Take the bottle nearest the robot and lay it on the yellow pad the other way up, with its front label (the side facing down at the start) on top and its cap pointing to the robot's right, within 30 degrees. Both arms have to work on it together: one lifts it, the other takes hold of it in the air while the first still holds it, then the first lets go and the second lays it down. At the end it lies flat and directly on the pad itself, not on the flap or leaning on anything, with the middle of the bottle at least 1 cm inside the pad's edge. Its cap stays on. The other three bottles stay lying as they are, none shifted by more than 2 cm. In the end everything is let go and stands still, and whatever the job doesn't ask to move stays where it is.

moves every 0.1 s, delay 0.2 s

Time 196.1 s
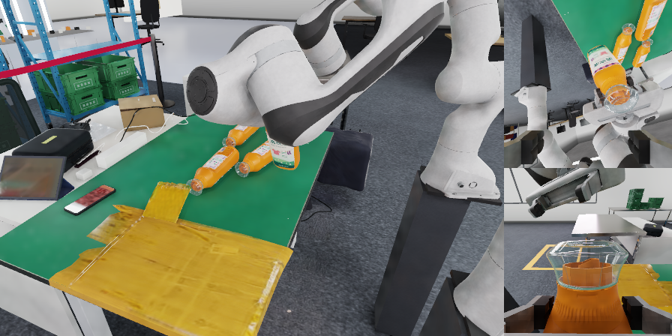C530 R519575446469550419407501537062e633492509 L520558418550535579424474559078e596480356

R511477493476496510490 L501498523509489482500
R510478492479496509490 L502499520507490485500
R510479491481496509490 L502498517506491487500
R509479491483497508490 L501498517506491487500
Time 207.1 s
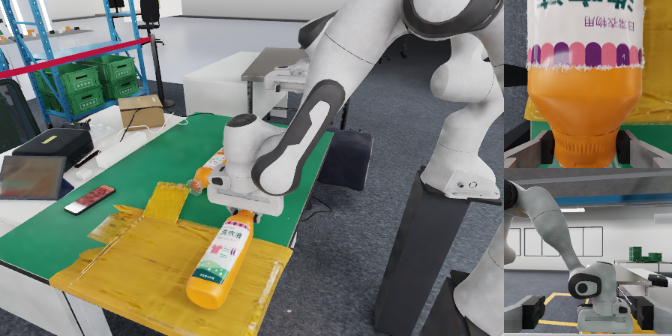C530 R530562468471500404404501529079e651510535 L498636414502600504405501532049e575504387

L485523494497501503490
L486520496498501502490
L487519496
L488519496
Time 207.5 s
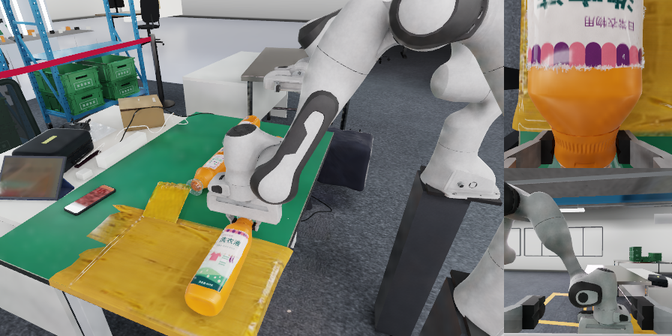C530 R530562468471500404404500529079e651510535 L497642413501600502405501532049e573508389

L488519496
L488519496
L488517496
L488515496
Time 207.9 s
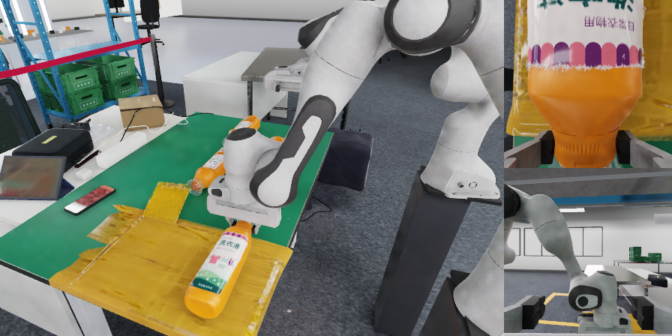C530 R530562468471500404404500529079e651510535 L496645413501600501405501532049e572510390

L488513496
L488512496
L488511496
L489510496
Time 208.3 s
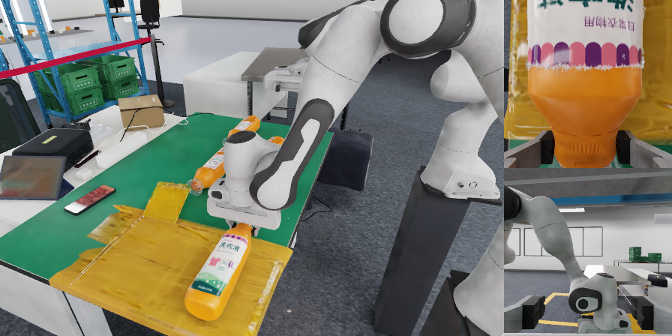C530 R530562468471500404404500529079e651510535 L496646413501600501405501533049e571511391

L489510496
L489509496
L490509496
L493507497
L496504499
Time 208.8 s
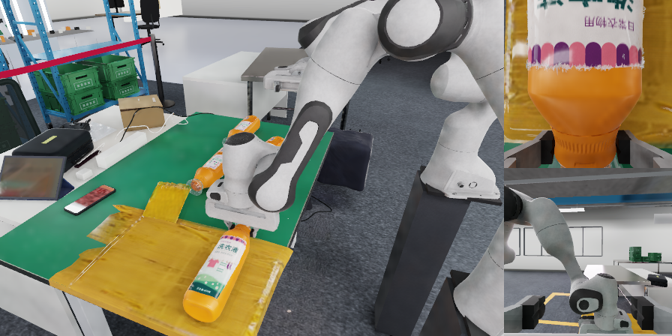C530 R530562468471500404404500529079e651510535 L495648412501600501405500532049e570512391

hold
L500498501
L501497501
L501498500
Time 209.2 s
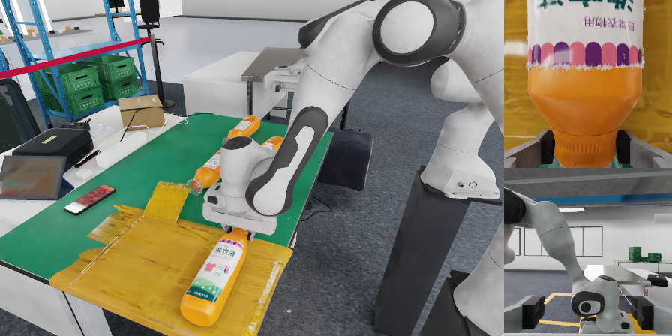C530 R530562468471500404404500529079e651510535 L493650412500600501405500531049e569514391

L502498499
L502498499
L502498499
L502498499
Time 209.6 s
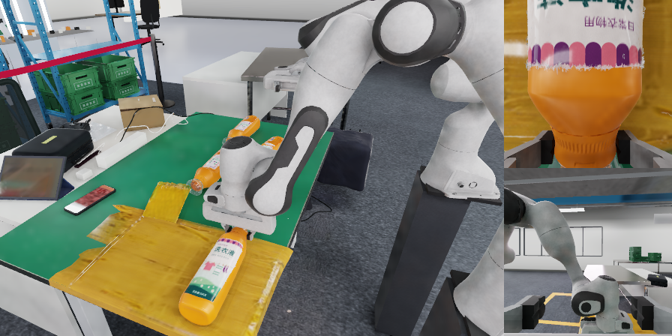C530 R530562468471500404404500529079e651510535 L493649412500600501406500533049e569514391

L502498499
L502498499
L502498499500500500529
L502498499500500500529
L502498499500500500528
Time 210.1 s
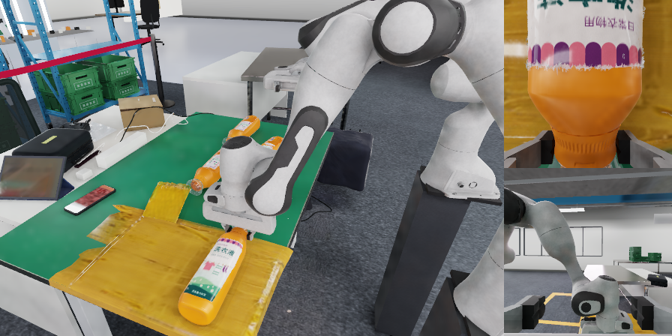C530 R530562468471500404404500529079e651510535 L493649412500600501406500533049e569514391

L502498499500500500509
L502499499
L502500498
L502500499
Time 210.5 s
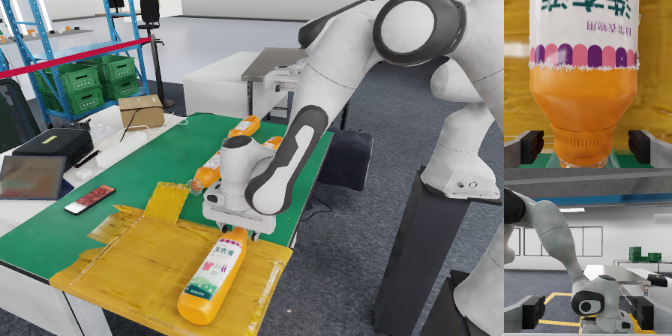C530 R530562468471500404404500529079e651510535 L493649412500600501406500533078e569514391

hold
hold
L500491500
L500482500
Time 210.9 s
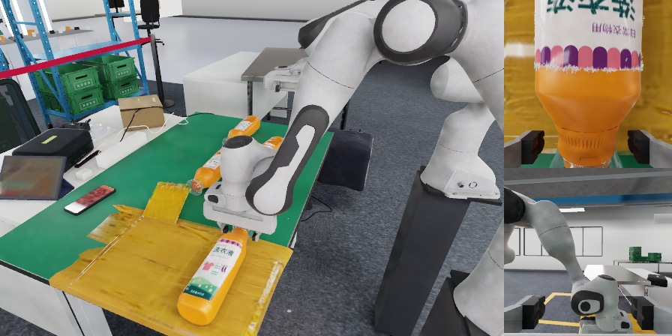C530 R530562468471500404404500529079e651510535 L494649412500600501406500533078e569513390

L500467500
L501455499
L503449499
L505448499
L506456499499498498500
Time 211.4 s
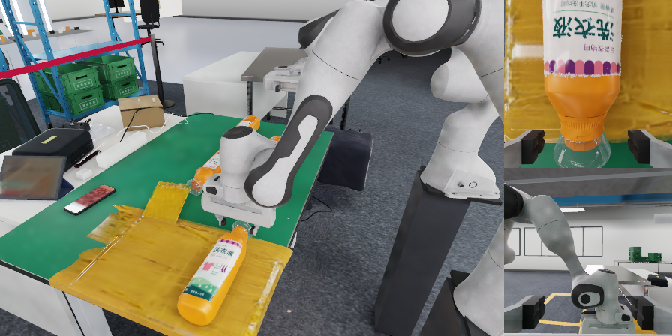C530 R530562468471500404404500529079e651510535 L492641412498600501406498535078e572509389

L507465499498497498500
L507477499498497497500
L506486499498497497500
L505494500498497498500
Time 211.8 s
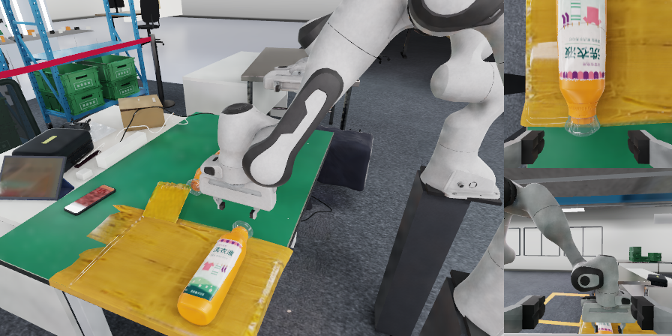C530 R530562468471500404404500529079e651510535 L492628412498600502407497535078e577501385

L504498500498497498500
L504500500498497498500
L503500500498497498500
L502500500498498498500
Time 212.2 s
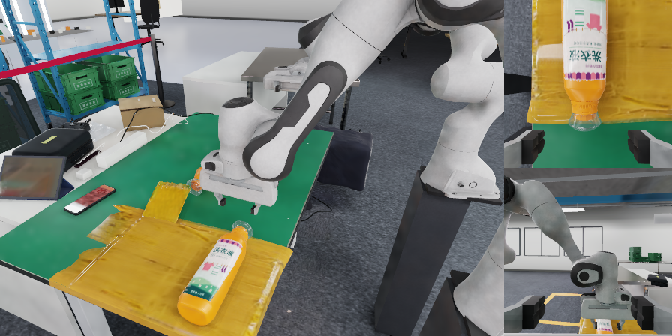C530 R530562468471500404404500529079e651510535 L493625412498600502406498535078e579499385

L502499500498498498500
hold
hold
L499499502
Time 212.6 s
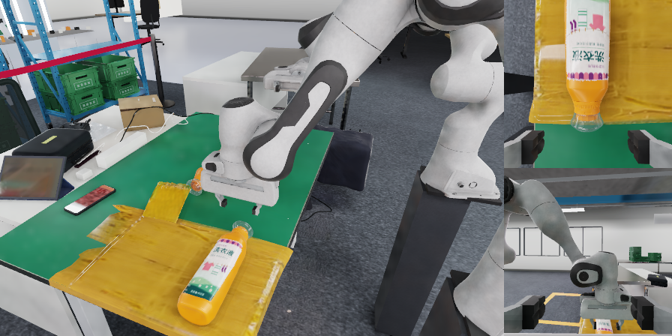C530 R530562468471500404404500529079e651510535 L494625411499600500406499534078e579499385

L498500501
L497500501
L497500501
L497501501
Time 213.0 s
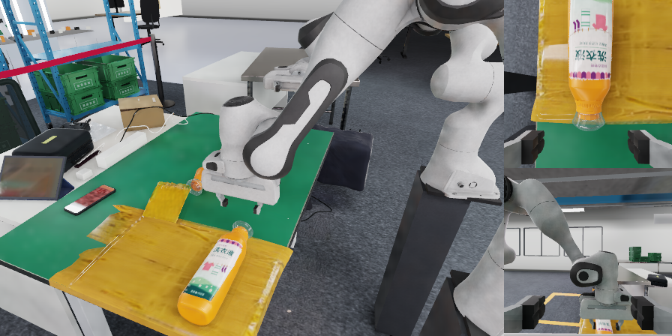C530 R530562468470500404404500530079e651510535 L494625412500600500406500533078e580499385

L498501501
L499502500
L499502500
L499502500
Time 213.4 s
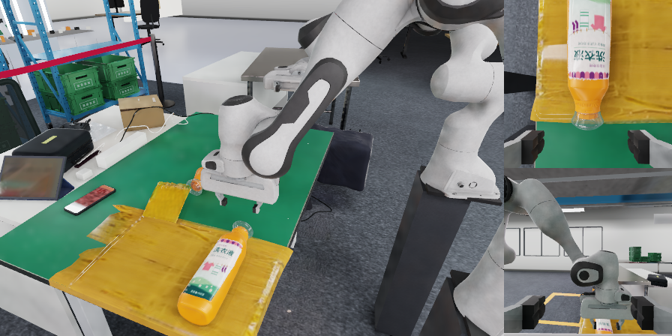C530 R530562468470500404404500530079e651510535 L494625412500600500406500533078e580499385

L499502500
L499502500
L499502500
L499502500
L499502500
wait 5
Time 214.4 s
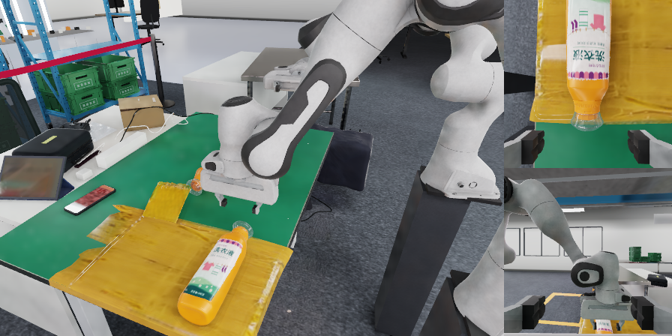C530 R530562468470500404404500530079e651510535 L494625412500600499406500533078e579499386

done
